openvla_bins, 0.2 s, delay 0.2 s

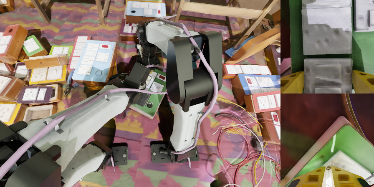R 35 -113 601, -2 43 90, 97 -22 12, 6. L -7 7 551, 16 4 99, 89 42 -16, 57. Camera 564, 2 -41 -91

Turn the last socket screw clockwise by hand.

128 128 126 128 128 128 9 129 128 128 128 128 128 43
